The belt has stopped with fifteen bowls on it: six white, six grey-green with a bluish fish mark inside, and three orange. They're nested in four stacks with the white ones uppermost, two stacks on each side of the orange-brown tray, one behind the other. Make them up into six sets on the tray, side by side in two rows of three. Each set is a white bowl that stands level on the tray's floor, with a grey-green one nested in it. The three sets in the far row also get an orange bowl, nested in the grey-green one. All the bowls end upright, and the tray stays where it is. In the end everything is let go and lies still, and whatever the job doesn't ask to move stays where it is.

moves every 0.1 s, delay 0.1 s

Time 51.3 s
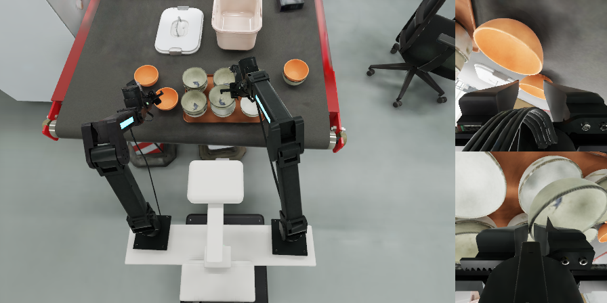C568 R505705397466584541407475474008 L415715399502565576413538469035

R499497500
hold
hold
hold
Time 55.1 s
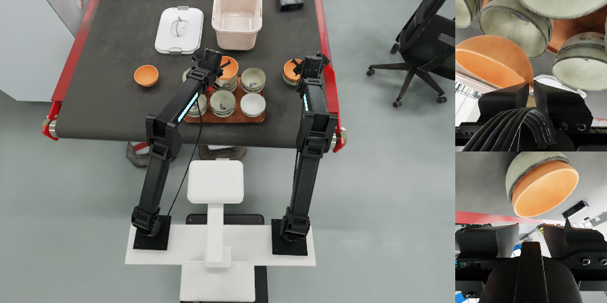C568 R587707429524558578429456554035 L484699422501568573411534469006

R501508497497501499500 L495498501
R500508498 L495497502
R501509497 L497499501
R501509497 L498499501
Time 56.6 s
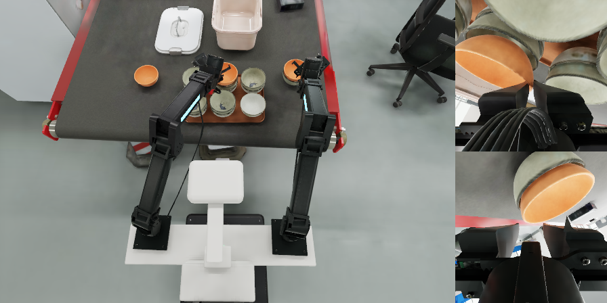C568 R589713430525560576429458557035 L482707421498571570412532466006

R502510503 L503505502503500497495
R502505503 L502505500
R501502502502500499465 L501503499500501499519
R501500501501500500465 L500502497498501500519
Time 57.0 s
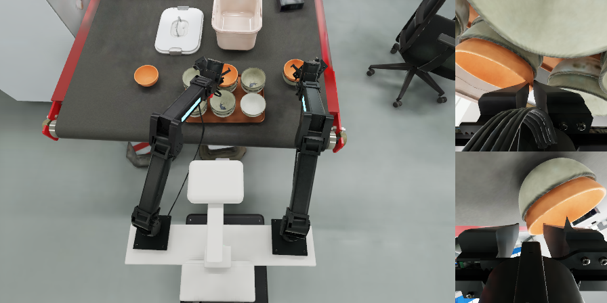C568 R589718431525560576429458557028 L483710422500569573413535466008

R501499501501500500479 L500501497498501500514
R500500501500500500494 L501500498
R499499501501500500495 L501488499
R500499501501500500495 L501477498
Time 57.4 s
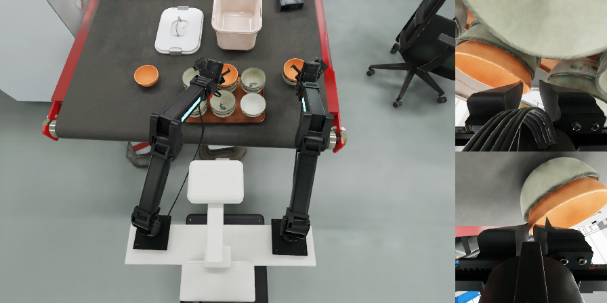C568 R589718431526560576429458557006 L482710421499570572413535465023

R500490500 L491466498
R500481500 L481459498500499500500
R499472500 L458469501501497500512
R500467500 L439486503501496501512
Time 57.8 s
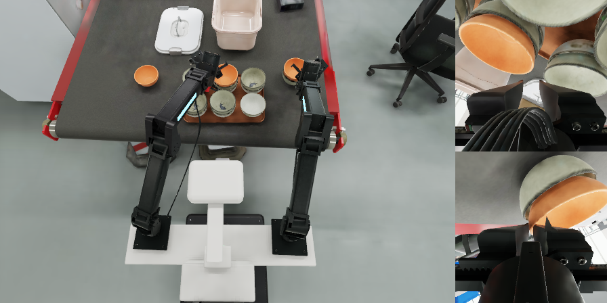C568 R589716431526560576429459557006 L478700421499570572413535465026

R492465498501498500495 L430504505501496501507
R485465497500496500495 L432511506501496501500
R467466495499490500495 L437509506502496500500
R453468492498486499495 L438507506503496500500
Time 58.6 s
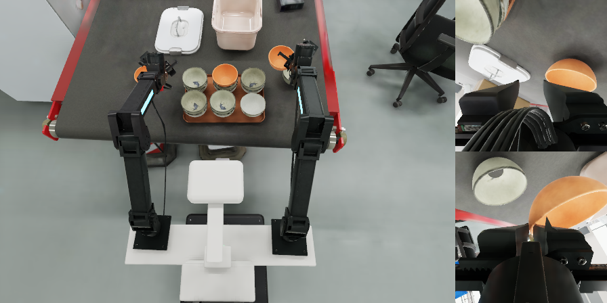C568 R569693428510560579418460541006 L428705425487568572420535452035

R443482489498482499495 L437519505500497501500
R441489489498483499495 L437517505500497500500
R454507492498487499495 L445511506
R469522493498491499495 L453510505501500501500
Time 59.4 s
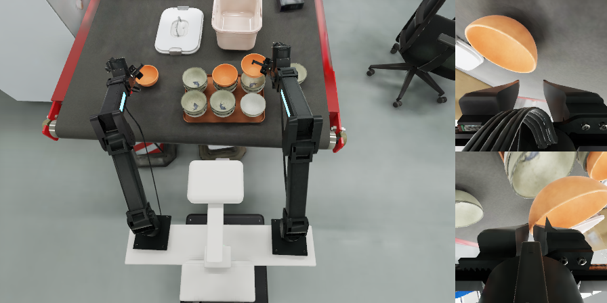C568 R540693422488565575408464516006 L389714428479567571425535445035

R500496501 L504501500
R500496500 L503503500
R500496500 L503503500
R500497500 L502502500
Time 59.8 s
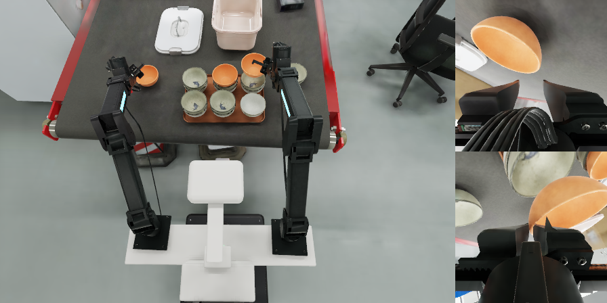C568 R540693423488564576408464516006 L390713429480567572424536446035

R500499500
hold
hold
hold
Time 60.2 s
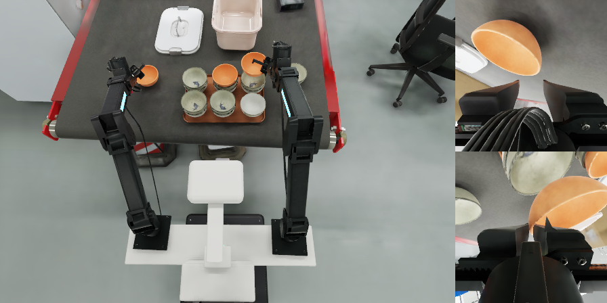C568 R540692423488563576408464515006 L390714428481568571424536446035

R500513499498500499495 L499508504
R501525499497500499495 L498516508
R502533499496501498495 L498521506
R502536498496501498495 L499519503
R501529499497501498495 L499510503
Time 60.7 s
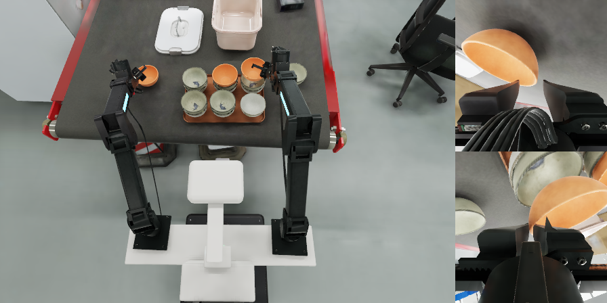C568 R540698422488566574408465516006 L390720430481568571424535446035

R500523501 L499507502
R499516502 L499505501501500501465
R499514502 L499504500500500501465
R499509501500500500519 L499502500500500501479
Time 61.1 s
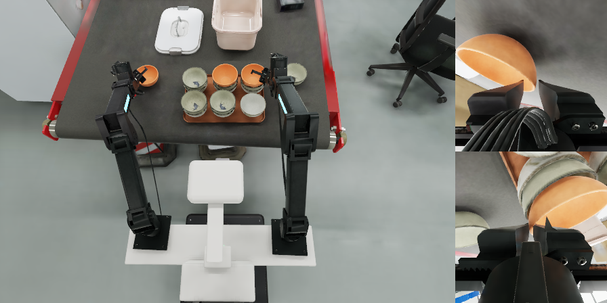C568 R541707422489568573408466518006 L390723431481567571424535446014

R500506500500500500519 L499501500500500500494
R500505499499500500513 L499501500500499500494
R500504499 L499501500500499500494
R501495499 L502490499500500500494
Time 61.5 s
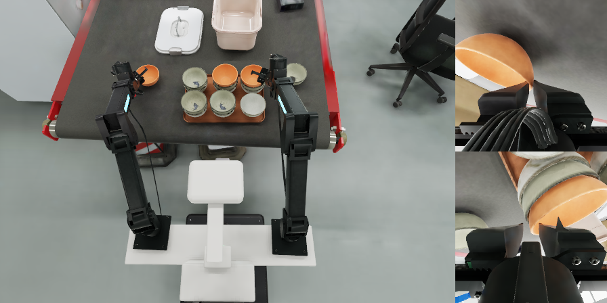C568 R541708422489567573408466517022 L390723431481567571423535446006

R501486499 L504478499500501500494
R504475500500502500500 L522462497500505500494
R507467500501504500500 L539445497502509501494
R526476503501509501513 L553438498503513501494
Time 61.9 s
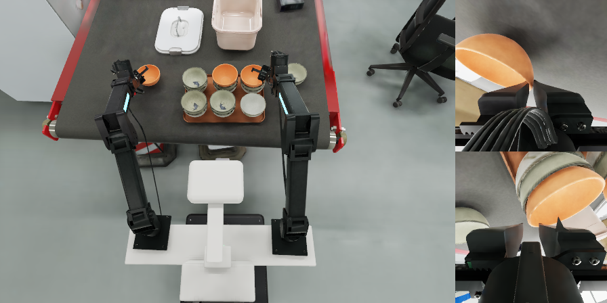C568 R541703422489568573408466518022 L393717429483569570422534448006

R544489506500513501513 L558443497502515501494
R556509508499518502507 L558451493500516500494
R558522508500521502500 L556453491499517501494
R554528508500521502500 L556449492500517501494
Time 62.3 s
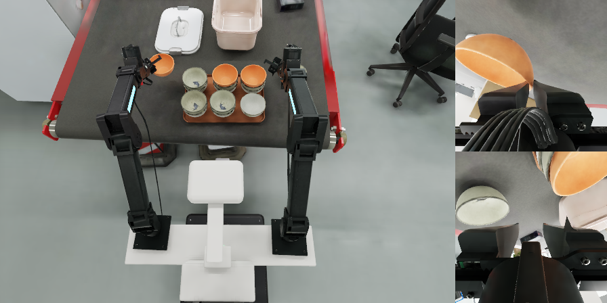C568 R557699425501566575412464532035 L415699428496568573413534464006

R550527510501520503500 L557445493501517501494
R552525510502519502500 L560451492501516500494
R554523510502519502500 L562460490500515500494
R546520508502514501500 L548495492499511500494
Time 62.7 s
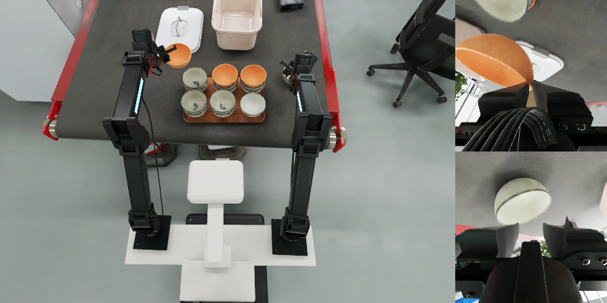C568 R574708427515566574422462550035 L434682427509567574408533481006

R538518506501509501500 L532526495499508500494
R521510504500505501500 L512525498499503500494
R507504501 L500498501
R498501500 L498481504506500499494
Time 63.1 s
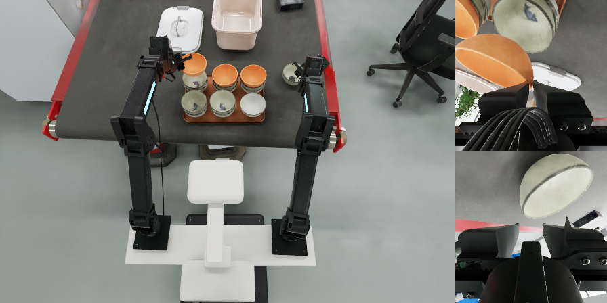C568 R589714430524565572430460559035 L449689424517571568406532490006

R497502500 L498485502504500499494
R499502500 L499488500
L499490500
R500502500 L500491500
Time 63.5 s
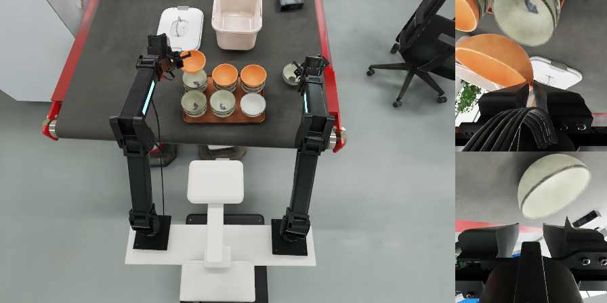C568 R589714430524565572430460559035 L448687425517569571406533491006

R500503499 L500494500
R500502499 L500497500
hold
hold
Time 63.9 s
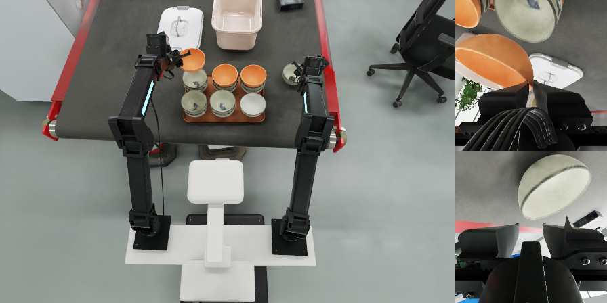C568 R589714430524565572430460559035 L448685425517568572406533491006

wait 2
R501509503 L500512500
R502518507 L499524499
R502521506 L499534499
R501518504 L499536499500500499494
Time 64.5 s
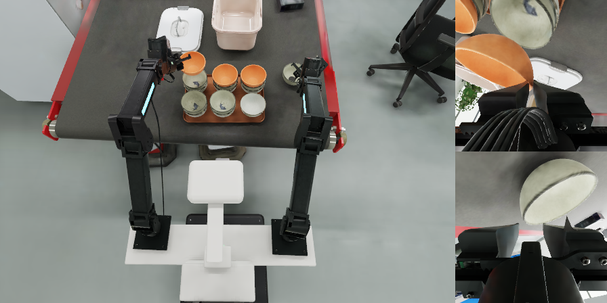C568 R589718431524565572430461560035 L448689425517568571406533491006

R501509504 L499530500
R501505504 L499526501
R501501502502500499465 L499521502
R500500501501500499465 L500520502
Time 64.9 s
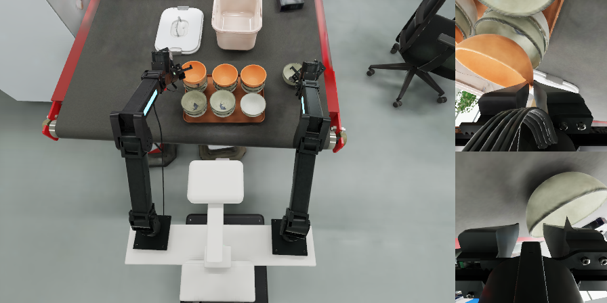C568 R589724431524566571430461560035 L447702423518568571406534491006

R500498501501500500479 L500518502
R499497502501499500491 L501519501
R499497502501499500491 L500515499498500499518
R500497502501499500491 L500512499498500499518
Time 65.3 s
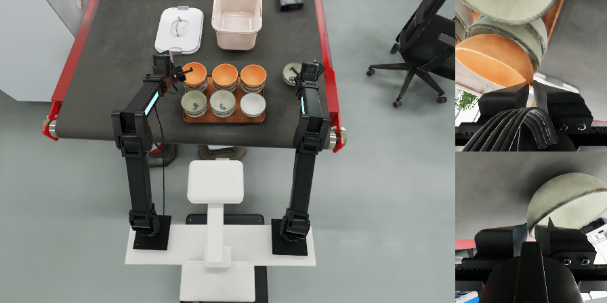C568 R589725431525566571430461560010 L447706424518566572406534492008

R499485501 L500510499498500499514
R499474500 L500511499
R498453498501498500491 L499500498
R497433499503497499491 L498490498
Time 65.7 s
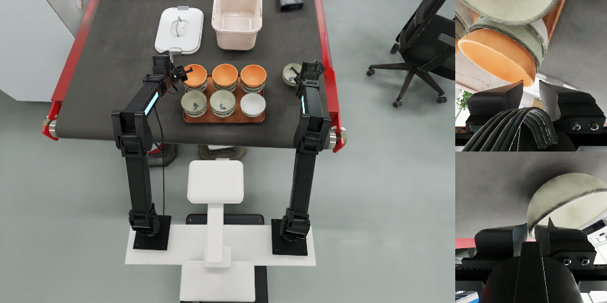C568 R589723430524568569430462561010 L448706424519566572407535492023

R485426490504493499491 L495480488499500502500
R473431481504490499491 L492474477501500504500
R459448472503486499491 L485474460503500508513
R449461468503484498491 L481479449505501510513
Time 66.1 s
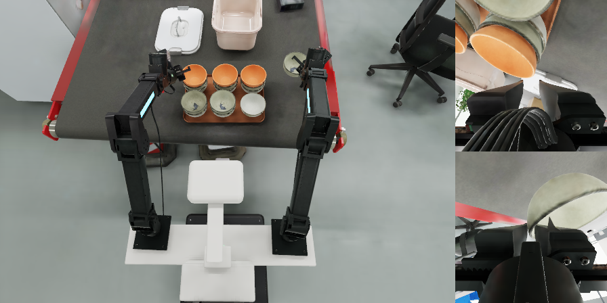C568 R583699424519566572425462555010 L446699418518567572406533492025

R446466466503482498491 L478484443506501513507
R447464467504482498491 L478484443507501514500
R449462468505483499491 L479484444508501515500
R449463466505484499491 L479484443508502515500
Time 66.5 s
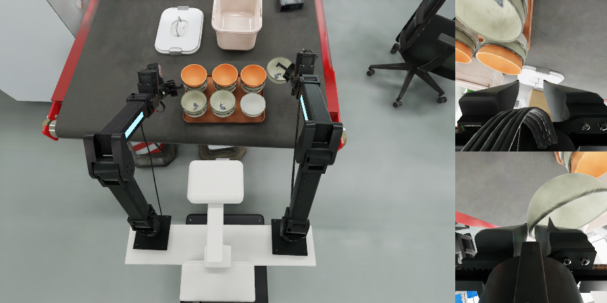C568 R565691411506567574416464540010 L439694398511565575403522495035

R447474465504485499491 L479484442507502514500
R447485464504486499491 L479485442507501513500
R461507475503489499491 L482487450505501510500
R476523487503492500491 L484489457503501507500
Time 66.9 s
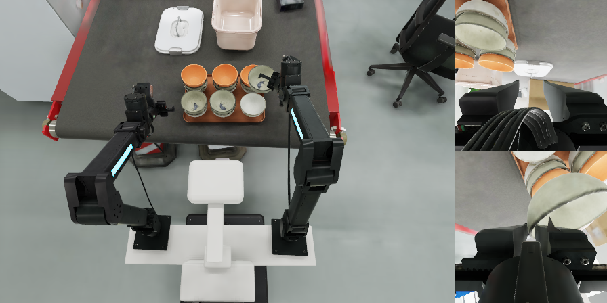C568 R545683396493566575409465523010 L432688375503559581400507499035

R492516498504497500491 L491494475501500504500
R498500502504499500491 L498500489
R498487506505500500491 L501503497
R499488505505500501491 L500502498
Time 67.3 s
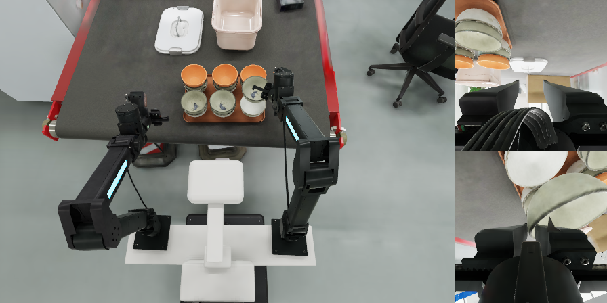C568 R540692392489567574408465517010 L427684365500556583400501499035

R499488504504499501491 L500501498
R499488504504499501491 L500501498
R500492503
R499494502
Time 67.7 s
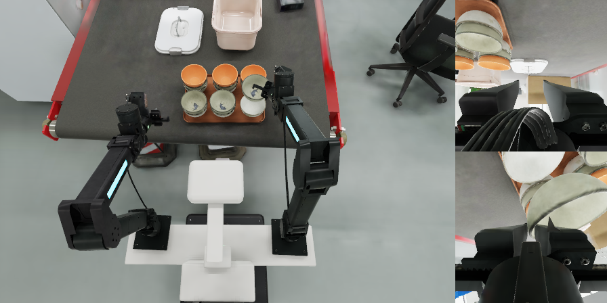C568 R539690393489565575408465516010 L428685365500557582400501499035

R500496501
R500497501
hold
hold
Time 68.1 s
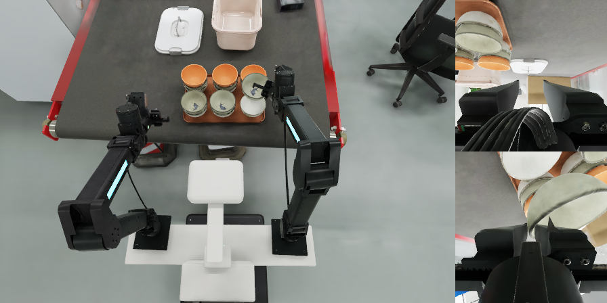C568 R539689393488564576408464516010 L428685365500557582400500499035

hold
hold
R500514500499500499491
R500528501497500499491
R501543500495501498491
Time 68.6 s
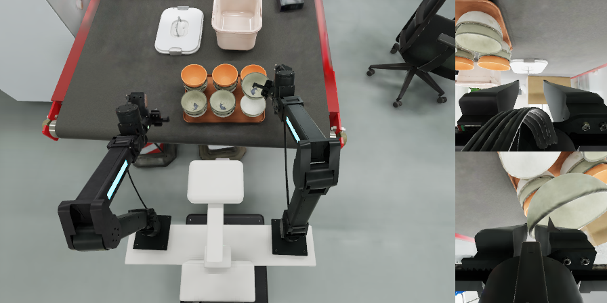C568 R539690394488563577408464515010 L427685365500557582400500499035

R501549498494501498491
R500544498495500498491
R500539500496500498491
R500532500497500499491
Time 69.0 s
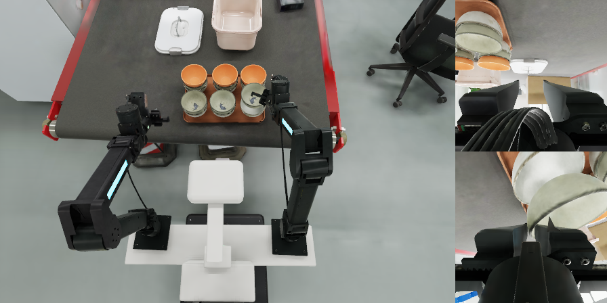C568 R539706394489568572407466517010 L428685365500557582400500499035

R500529498
R500522498
R501517498
R501510498499501499516
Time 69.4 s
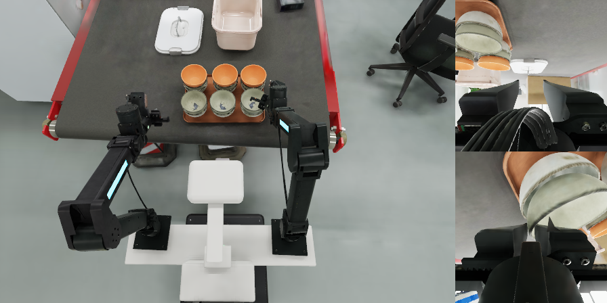C568 R539714394489569571407467518010 L428685365500557582400500499035

R501508498499501499516
R501507497498501499512
R501510494497501499500
R502499493496501499500
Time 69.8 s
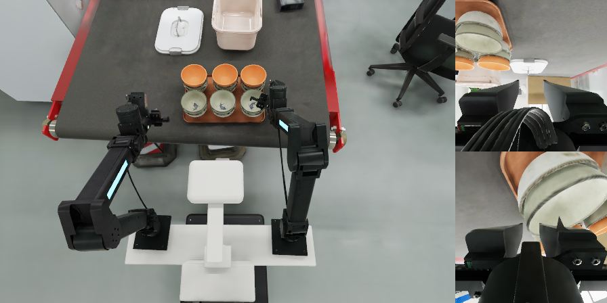C568 R539714395488567573407466517024 L428685365500557582400500499035

R503488493496501499500
R508475484499499495500
R513469475501498492500
R521471458503496486512
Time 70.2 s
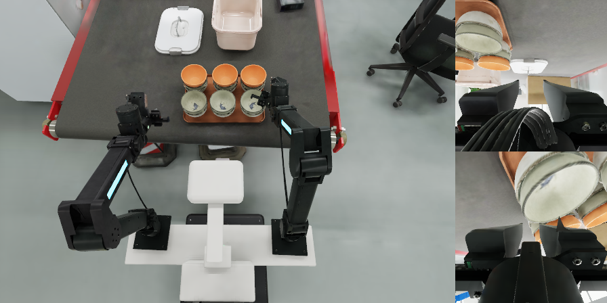C568 R540707393489567573407467516024 L428685365500557582400500499035

R525473446505494482511
R527473442507492480506
R527471444508491480500
R523476451506493484500
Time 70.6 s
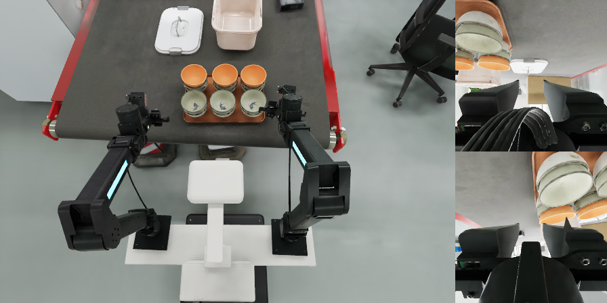C568 R547693376495562579402483507034 L428685365500557582400500499035

R518482456503495488500
R510495472499497493500
R504505487497499497500
R500510495496499499500
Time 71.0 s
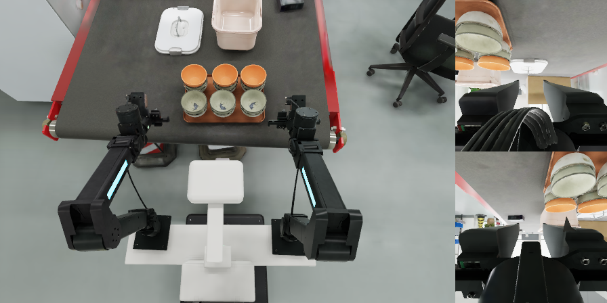C568 R555682361500554584400499500034 L428685365500557582400500499035

R500509495496500500500
R500508496497500500500
R500507496
R500506497
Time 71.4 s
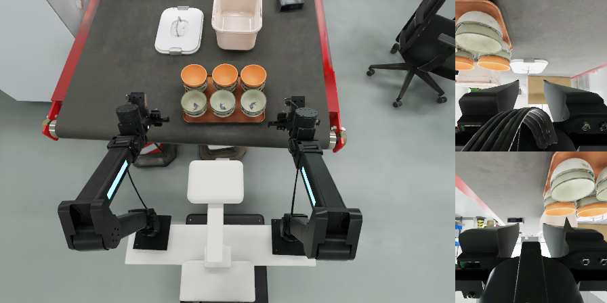C568 R555683360500556583400500500034 L428685365500557582400500499035

R500504498
hold
hold
hold
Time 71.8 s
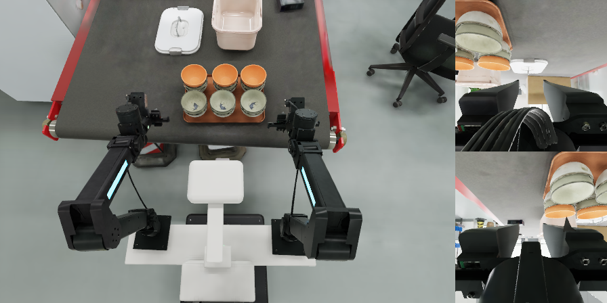C568 R555684360500557582400500500034 L428685365500557582400500499035

hold
hold
hold
hold
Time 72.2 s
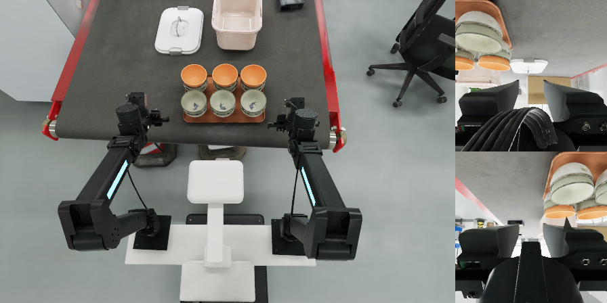C568 R555685359500557582400500500034 L428685365500557582400500499035

hold
hold
hold
hold
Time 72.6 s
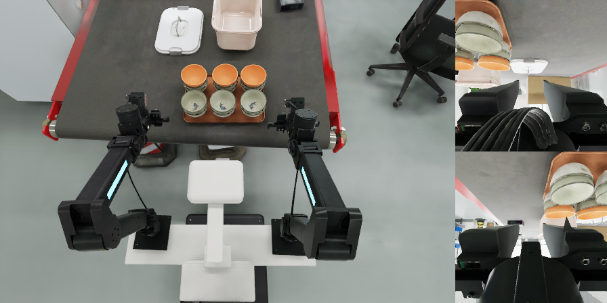C568 R555685359500557582400500500034 L428685365500557582400500499035

hold
hold
hold
hold
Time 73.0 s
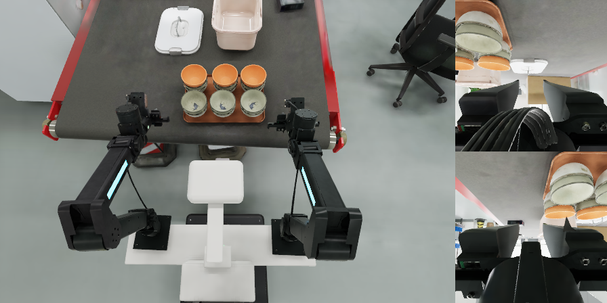C568 R554685359500557582400500500034 L428685365500557582400500499035

done
